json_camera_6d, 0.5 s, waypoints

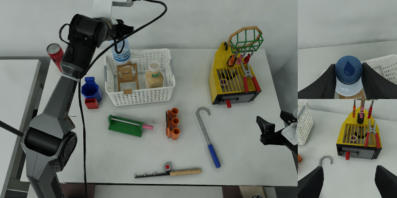R 337 56 619, -15 -46 87, 98 -18 7, 63. L -107 -219 705, 12 -31 94, 99 9 -10, 30. Camera 854, -3 -44 -90
{"right": {"position": [0.337, 0.056, 0.619], "rotation": [-0.131, -0.866, -0.482, 0.981, -0.184, 0.065], "gripper": 0.063}, "left": {"position": [-0.107, -0.219, 0.705], "rotation": [0.051, -0.947, -0.317, 0.992, 0.086, -0.096], "gripper": 0.030}}

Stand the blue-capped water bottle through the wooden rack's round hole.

{"right": {"position": [0.337, 0.056, 0.619], "rotation": [-0.131, -0.866, -0.482, 0.981, -0.185, 0.065], "gripper": 0.064}, "left": {"position": [-0.098, -0.224, 0.696], "rotation": [0.046, -0.930, -0.365, 0.995, 0.076, -0.068], "gripper": 0.019}}
